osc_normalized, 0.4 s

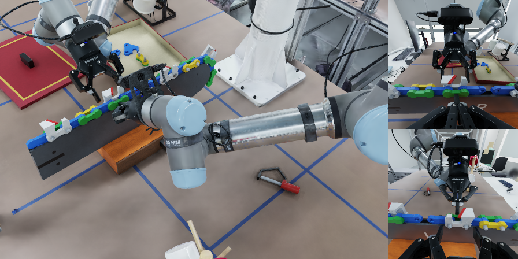R 584 -54 192, 0 82 -57, 100 1 1, 72. L 582 2 191, 0 -82 -57, -100 0 0, 0. Camera 936 621 904, -47 -46 -75, -75 66 7

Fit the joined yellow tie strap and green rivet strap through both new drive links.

[-0.002, -0.028, 0.087, 0.000, 0.000, 0.000, -0.63, 0.001, 0.032, 0.021, 0.000, 0.000, 0.000, 1.00]
